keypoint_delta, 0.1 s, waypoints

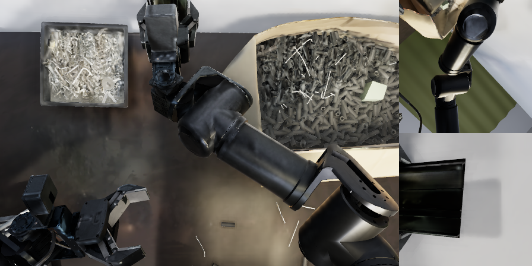R -17 705 297, 0 43 90, 100 -6 3, 76. L -37 605 -104, 97 -18 17, 0 -70 -71, 106. Camera 863, 6 100 6, 100 -6 0

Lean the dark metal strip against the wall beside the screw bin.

R501499501468504496529500500 L500500499501500502499501502
